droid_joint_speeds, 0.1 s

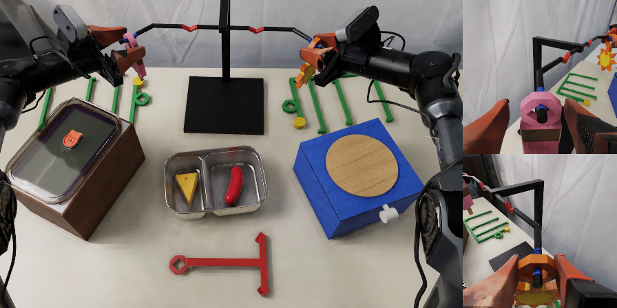R joints -6 118 -100 75 53 -90, 544 -176 288, 62 70 -34, 75 -66 1, 38. L joints 11 121 -100 -90 59 103, 555 176 285, 60 -78 -18, -79 -61 0, 58. Camera -20 -20 849, 50 0 -86, 1 -100 0

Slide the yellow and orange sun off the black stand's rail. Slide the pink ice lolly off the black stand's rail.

[0.01, 0.04, -0.05, 0.06, -0.06, 0.03, 0.76, 0.03, -0.01, 0.01, 0.03, 0.08, 0.03, 0.75]
